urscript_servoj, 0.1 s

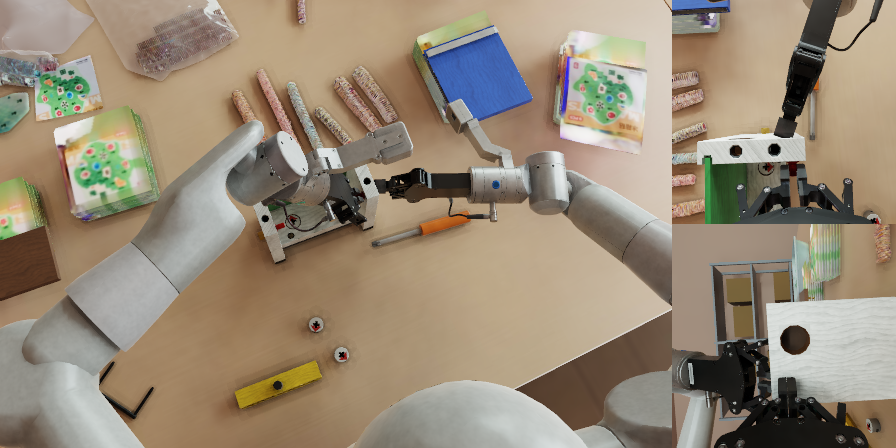R joints 26 50 -54 -74 118 46 39, 434 -111 166, 31 95 0, -1 0 -100, 0. L joints -79 22 90 -85 -46 49 -39, 427 -64 177, 3 -47 -88, -100 -5 -1, 7. Camera 130 64 1126, 27 -9 -96, -32 -95 0
servoj([0.4541, 0.8659, -0.9429, -1.2903, 2.0578, 0.8038, 0.6855]) # right
rq_move(255) # right
servoj([-1.3794, 0.3842, 1.5666, -1.4830, -0.8083, 0.8597, -0.6776]) # left
rq_move(231) # left

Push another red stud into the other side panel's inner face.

servoj([0.4529, 0.8691, -0.9420, -1.2939, 2.0620, 0.8022, 0.6804]) # right
servoj([-1.3769, 0.3732, 1.5639, -1.4740, -0.8104, 0.8607, -0.6767]) # left
rq_move(255) # left
